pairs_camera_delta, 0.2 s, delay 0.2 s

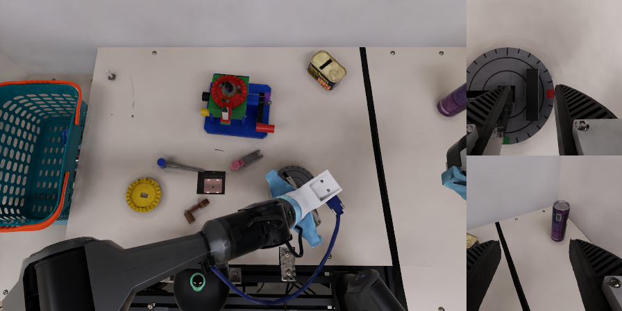R 397 -4 411, 40 -69 60, 90 41 -14, 68. L 158 100 622, 45 0 90, 51 82 -25, 40. Camera 685, -1 -29 -96

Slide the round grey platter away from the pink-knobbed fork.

R: position x=+0 y=+0 z=+0 rotation rx=+0.0 ry=+0.0 rz=+0.1 grip=+1 | L: position x=+0 y=+0 z=+8 rotation rx=+0.0 ry=-0.4 rz=-0.1 grip=+1
